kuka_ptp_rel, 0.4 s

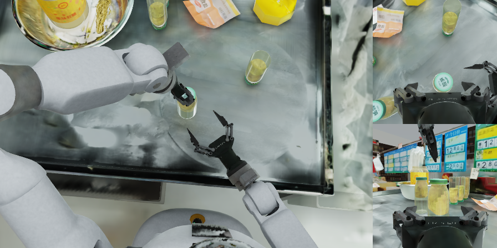R joints -82 67 -3 97 9 18 -6, 411 29 106, 76 64 0, 64 -76 0, 95. L joints 118 59 -63 -109 -122 32 -4, 473 88 219, 24 -25 -94, -76 -65 -2, 93. Camera 93 45 1263, 25 2 -97, 9 -100 0

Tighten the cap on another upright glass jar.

R: GRIP(94.5)
L: PTP_REL {A1 -1.56, A2 -0.85, A3 1.74, A4 -1.76, A5 0.32, A6 -1.09, A7 0.55}
L: GRIP(95.2)
